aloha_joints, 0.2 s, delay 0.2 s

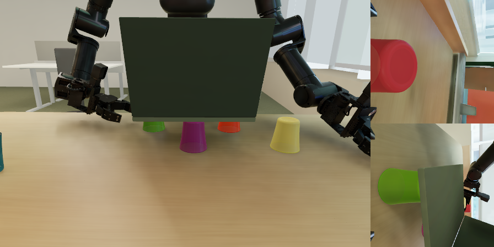R joints 25 -31 16 -60 -8 -53 60, 152 -188 40, 16 93 -34, 98 -17 0, 107. L joints 3 19 7 -46 24 -22 -5, 438 509 26, 89 30 -34, 31 -95 0, 107. Camera 916 3 261, -95 -1 -31, -1 100 1
[0.058, 0.338, 0.125, -0.795, 0.420, -0.385, -0.087, 1.00, 0.432, -0.544, 0.271, -1.039, -0.134, -0.917, 1.052, 1.00]

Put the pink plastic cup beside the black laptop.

[0.044, 0.338, 0.123, -0.778, 0.417, -0.390, -0.091, 0.96, 0.432, -0.544, 0.271, -1.039, -0.134, -0.917, 1.052, 1.00]
